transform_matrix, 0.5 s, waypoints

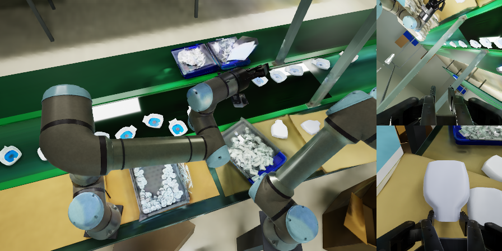R 485 -723 81, -28 44 -85, 78 63 7, 45. L 460 -222 517, 65 -74 -16, 48 56 -67, 24. Camera -156 17 1065, 54 2 -84, 5 -100 1
right matrix: -0.565 0.776 -0.280 0.485 0.640 0.626 0.445 -0.723 0.521 0.072 -0.851 0.081; gripper: 0.045
left matrix: -0.587 0.483 0.650 0.460 -0.359 0.565 -0.743 -0.222 -0.726 -0.669 -0.158 0.517; gripper: 0.024

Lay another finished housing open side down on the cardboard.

right matrix: -0.595 0.762 -0.254 0.492 0.677 0.646 0.353 -0.765 0.433 0.038 -0.901 0.076; gripper: 0.005
left matrix: -0.587 0.483 0.650 0.460 -0.359 0.565 -0.743 -0.222 -0.726 -0.669 -0.158 0.518; gripper: 0.023
